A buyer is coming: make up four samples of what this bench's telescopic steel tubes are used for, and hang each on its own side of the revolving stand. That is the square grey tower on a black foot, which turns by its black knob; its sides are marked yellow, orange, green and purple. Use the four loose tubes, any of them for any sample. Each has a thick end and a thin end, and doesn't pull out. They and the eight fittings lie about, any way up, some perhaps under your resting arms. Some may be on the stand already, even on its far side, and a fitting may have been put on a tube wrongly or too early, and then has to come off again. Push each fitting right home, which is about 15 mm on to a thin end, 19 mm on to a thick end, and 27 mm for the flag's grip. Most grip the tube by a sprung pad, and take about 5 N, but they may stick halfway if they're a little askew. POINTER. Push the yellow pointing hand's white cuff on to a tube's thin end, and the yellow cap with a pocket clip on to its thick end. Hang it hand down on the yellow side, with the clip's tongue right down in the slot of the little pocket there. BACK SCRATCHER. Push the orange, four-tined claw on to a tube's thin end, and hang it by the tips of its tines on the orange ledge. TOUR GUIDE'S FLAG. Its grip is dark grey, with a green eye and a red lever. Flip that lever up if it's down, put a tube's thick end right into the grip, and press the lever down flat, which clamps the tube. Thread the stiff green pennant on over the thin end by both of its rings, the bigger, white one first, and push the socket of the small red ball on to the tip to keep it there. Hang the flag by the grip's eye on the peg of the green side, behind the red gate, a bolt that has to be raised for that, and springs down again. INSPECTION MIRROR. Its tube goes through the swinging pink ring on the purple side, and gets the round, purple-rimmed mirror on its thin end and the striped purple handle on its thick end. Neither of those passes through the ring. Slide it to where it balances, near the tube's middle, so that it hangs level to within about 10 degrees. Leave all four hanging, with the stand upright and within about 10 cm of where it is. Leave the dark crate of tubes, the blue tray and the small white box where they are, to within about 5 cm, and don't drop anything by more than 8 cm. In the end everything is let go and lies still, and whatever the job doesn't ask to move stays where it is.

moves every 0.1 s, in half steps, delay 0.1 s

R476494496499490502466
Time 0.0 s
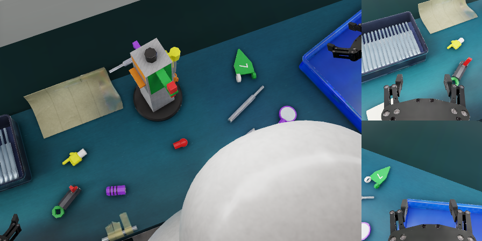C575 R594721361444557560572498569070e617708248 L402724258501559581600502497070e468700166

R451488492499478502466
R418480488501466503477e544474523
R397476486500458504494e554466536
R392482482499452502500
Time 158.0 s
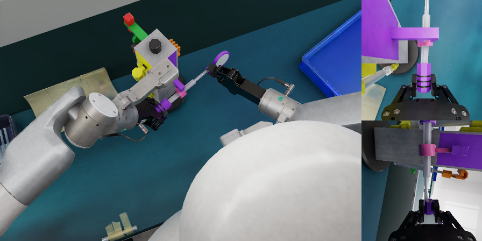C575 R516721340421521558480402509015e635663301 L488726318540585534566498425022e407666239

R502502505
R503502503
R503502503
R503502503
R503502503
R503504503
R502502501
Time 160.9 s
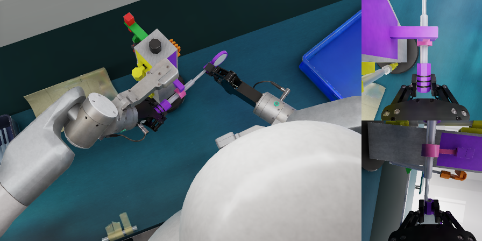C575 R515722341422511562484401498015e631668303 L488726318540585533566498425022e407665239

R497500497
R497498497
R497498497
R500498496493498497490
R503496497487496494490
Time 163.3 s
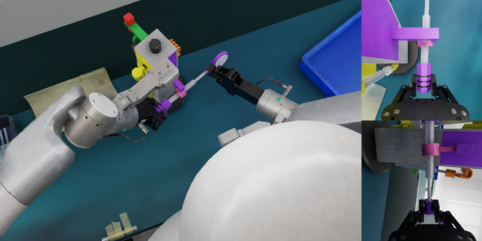C575 R516723340421519559484402510015e633665302 L488726318540585534566498425022e407666239

R497506497507500505490
R496508498507500505490
R497510497507498505490
R498510495507498505490
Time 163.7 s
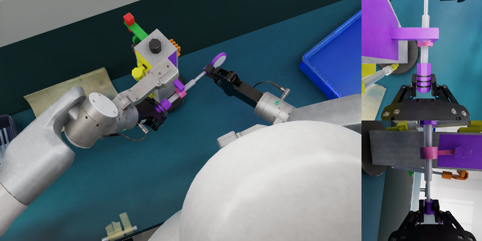C575 R515723340420511559489401504015e632668302 L488726318540585534566498425022e407666239

R499506493505500504490
R500504491505500504490
R495504491500500500490
R493506491495500496490
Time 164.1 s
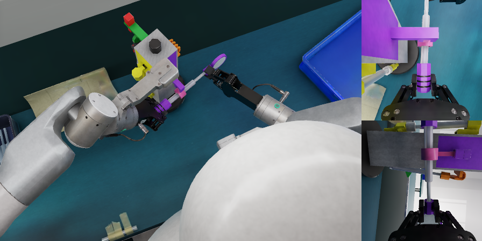C575 R515723339420507560491400501015e631670302 L488726318540585533566498425022e407666239

R490504489492498494490
R488502488490498493490
R490502489492500494490
R491502490492500494490
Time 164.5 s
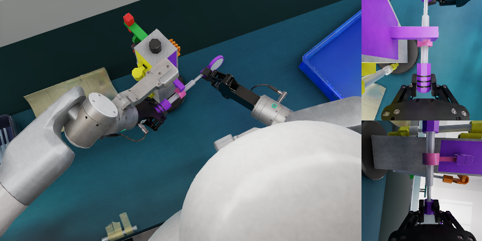C575 R513723338421514559487401506015e631669303 L488726318540585533566498425022e407666239

R490502489492500494490
R490502489492500494490
R490500487494498498490
R492500488
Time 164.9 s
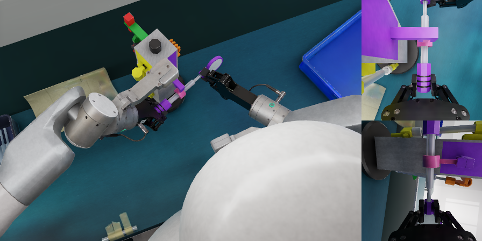C575 R512723338422519560483402509015e631668304 L488726318540585533566498425022e407666239

R492502488
R492502488
R492502488
R492502488
R492502488
R492502488
R492502488
R492502488497498501514
R492502488497498501514
R492502488497498501511
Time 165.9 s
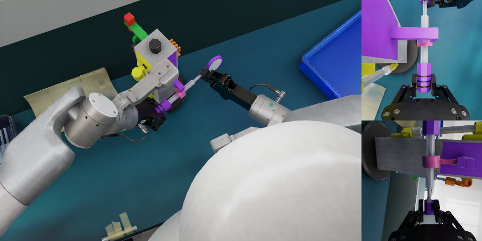C575 R512723338422519560483402510021e630668304 L488726318540585533566498425022e407666239

R500502496
hold
hold
hold
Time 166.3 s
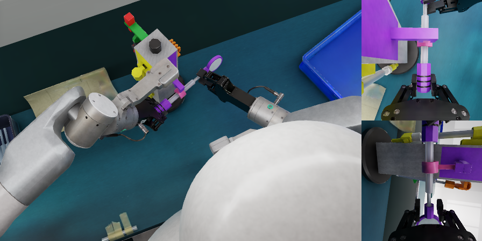C575 R511723337422520559483402511028e631668303 L488726318540585533566498425022e407666239

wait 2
R522496485
R541490470
R542490468493500506500
R531492474488500512500
R509496484479500524500
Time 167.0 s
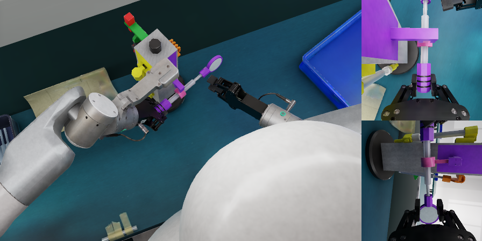C575 R518722331421519558487402514028e635665300 L488726318540585533566498425022e407666239

R491500490470502535500
R483498495462502542500
R478496490454502546500
R477492492451502544500
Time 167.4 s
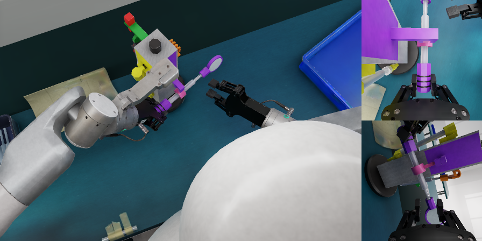C575 R516721328417512555513409539028e636667298 L488726318540585533566498425022e407666239

R475490492448500541500e498524490
R475490492447500538500e499522487
R478492490447502538500
R476490490447500538500
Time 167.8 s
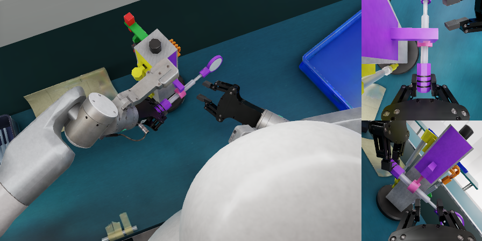C575 R511719326415508552537439570028e635671297 L488726318540585533566498425022e407666239

R476488490445498537500
R479488493450498535500
R480490496453498532500
R484494497466500522500
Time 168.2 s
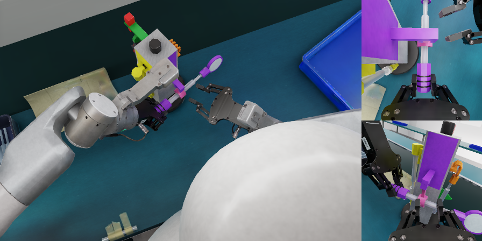C575 R507718324413505548547483587028e633674297 L488726318540585533566498425022e407666239

R490494498478500516500e497514492
R494496499490500509500e501510492
hold
hold
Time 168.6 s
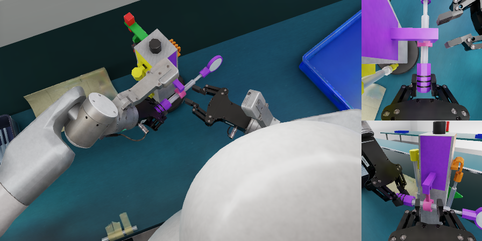C575 R505717323412503547547500588028e632676297 L488726318540585533566498425022e407666239

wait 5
R482504507498500499500
R464510513
R458502517
R463500519
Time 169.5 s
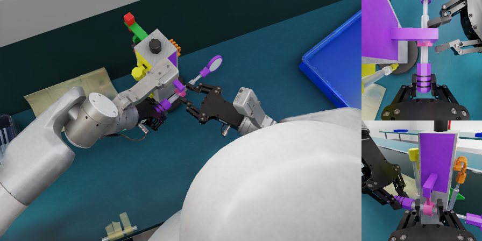C575 R499719326412504548548500588028e629679298 L488726318540585533566498425022e407666239

R480498511
R492498503
hold
hold
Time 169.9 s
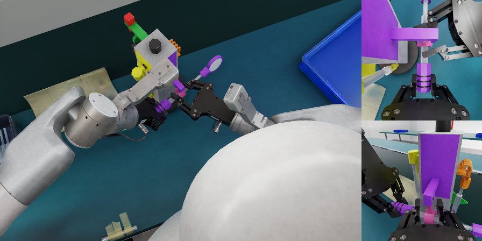C575 R497718327412504548548500588028e627681300 L488726318540585533566498425022e407666239

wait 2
R500498500500498500472
R500500500500498500472
R504500502501500498483
R503500499498500499492
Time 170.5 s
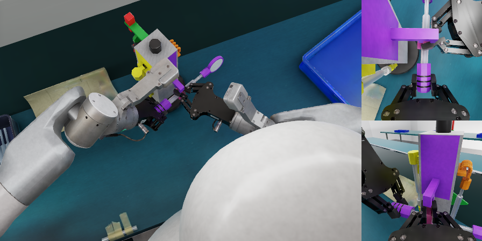C575 R497718327412504547547500588008e627681300 L488726318540585534566498425022e407666239

R501500498498500499493
R501500498500500500492
hold
L495500496
L491500490
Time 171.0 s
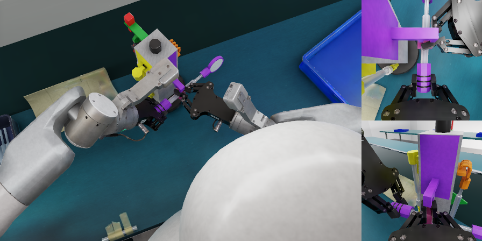C575 R497718327412504547547500588008e627680300 L488726318540585534566498425022e407665239

L487500486
L487502486
L492500492e492480492
Le496482500
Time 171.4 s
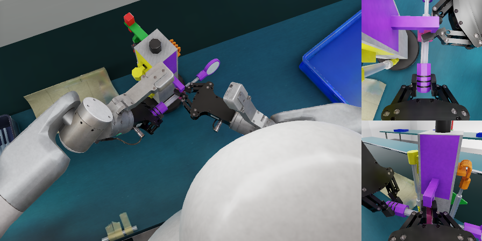C575 R497718327412504547547500588008e627680300 L486726316540585533566498425022e406664237

hold
hold
hold
hold
